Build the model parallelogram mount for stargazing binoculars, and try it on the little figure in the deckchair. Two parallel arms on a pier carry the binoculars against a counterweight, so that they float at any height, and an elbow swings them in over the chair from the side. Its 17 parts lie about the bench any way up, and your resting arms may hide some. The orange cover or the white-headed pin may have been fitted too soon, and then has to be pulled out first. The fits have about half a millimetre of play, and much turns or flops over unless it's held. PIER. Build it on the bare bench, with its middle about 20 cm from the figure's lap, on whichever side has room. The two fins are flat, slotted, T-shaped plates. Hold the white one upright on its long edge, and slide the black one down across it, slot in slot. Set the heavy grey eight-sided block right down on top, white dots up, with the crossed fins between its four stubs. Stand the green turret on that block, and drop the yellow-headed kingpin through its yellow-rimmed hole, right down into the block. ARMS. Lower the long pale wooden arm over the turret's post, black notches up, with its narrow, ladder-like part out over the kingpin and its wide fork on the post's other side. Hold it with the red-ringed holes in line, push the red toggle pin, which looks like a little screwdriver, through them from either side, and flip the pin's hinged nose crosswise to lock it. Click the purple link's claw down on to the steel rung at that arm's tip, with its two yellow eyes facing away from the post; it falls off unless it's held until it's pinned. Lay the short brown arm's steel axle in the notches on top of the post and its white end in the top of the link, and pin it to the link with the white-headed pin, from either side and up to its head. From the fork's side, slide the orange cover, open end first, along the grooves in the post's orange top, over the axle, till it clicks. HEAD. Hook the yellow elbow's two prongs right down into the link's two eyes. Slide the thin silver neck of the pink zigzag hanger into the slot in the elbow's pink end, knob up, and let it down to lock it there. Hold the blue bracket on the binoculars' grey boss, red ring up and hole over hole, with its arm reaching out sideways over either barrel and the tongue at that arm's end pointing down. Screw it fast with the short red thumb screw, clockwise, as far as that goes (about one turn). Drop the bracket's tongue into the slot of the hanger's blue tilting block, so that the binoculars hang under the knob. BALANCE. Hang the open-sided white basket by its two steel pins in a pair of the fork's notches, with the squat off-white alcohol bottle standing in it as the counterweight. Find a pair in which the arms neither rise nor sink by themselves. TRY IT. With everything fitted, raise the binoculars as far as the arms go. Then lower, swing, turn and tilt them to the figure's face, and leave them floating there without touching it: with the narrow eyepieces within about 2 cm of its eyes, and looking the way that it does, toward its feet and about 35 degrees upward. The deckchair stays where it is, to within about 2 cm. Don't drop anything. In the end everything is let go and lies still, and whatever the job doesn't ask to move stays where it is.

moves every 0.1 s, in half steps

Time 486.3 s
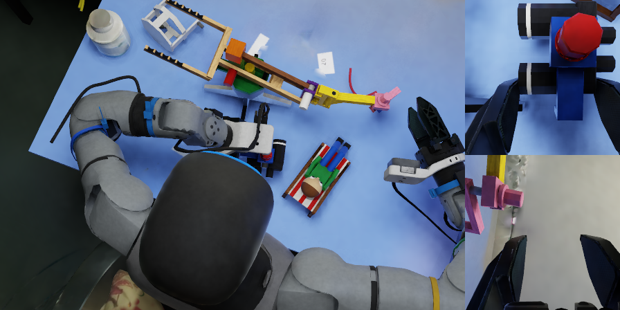C577 R571698318465508593493400505044e572667245 L509738308553585498486507401056e446697312

R449402494485488486500 L513410521539540472490
R442414492481486481500 L515410520541546471490
R434432491477482476500 L517416519542548469490
R431444490476480472500 L518422521544548468490
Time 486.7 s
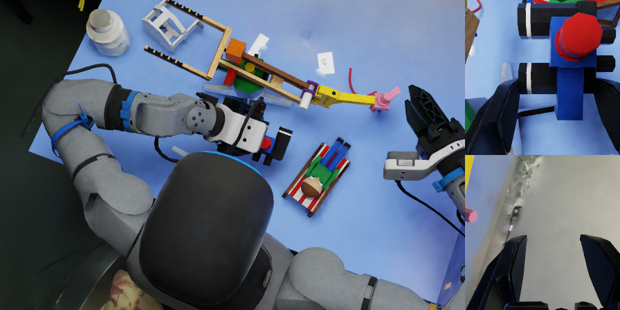C577 R563684316460524589478404517044e569658237 L510724312566575502465533412056e439686312

R426462487474478467500 L519432519544548468490
R425470485473478465500 L519436519545546470490
R423482484470478462500 L518448521541544471490
R422490482469478460500 L512456523540542474490
